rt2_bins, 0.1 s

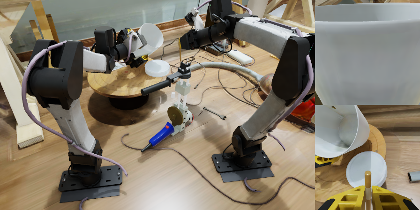R 367 -100 287, 59 64 -49, 61 -75 -24, 5. L 428 64 262, 68 -73 -10, -57 -42 -71, 92. Camera -339 86 615, 74 -10 -67, -13 -99 0

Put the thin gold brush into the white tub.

0 128 131 132 129 123 131 255 128 128 128 128 128 128 17
